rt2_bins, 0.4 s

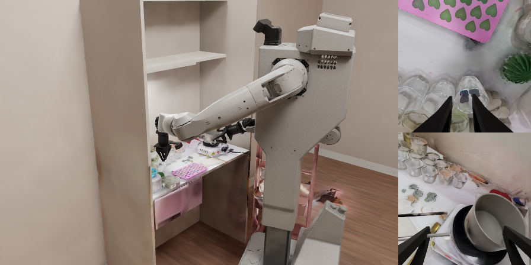R 439 -256 137, 91 0 -41, 13 -95 29, 89. L 639 41 74, 0 0 -100, -3 100 0, 24. Camera -230 1677 897, 35 -87 -34, -93 -38 0

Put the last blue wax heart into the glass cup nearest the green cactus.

0 128 128 128 128 128 128 3 104 129 126 126 129 73 183
